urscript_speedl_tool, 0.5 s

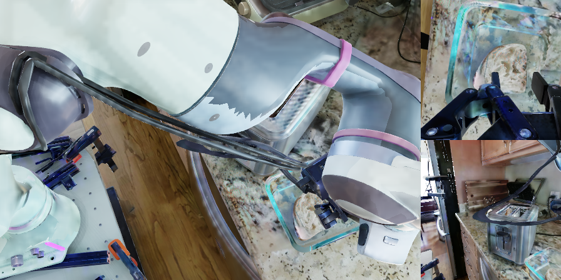R 222 740 218, -19 95 25, 86 3 52, 42. Camera 846, 0 91 42, 100 0 0

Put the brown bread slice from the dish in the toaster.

speedl(in_tool([0.031, 0.004, 0.125, -0.02, -0.03, 0.04]), a=5)
rq_move(39)
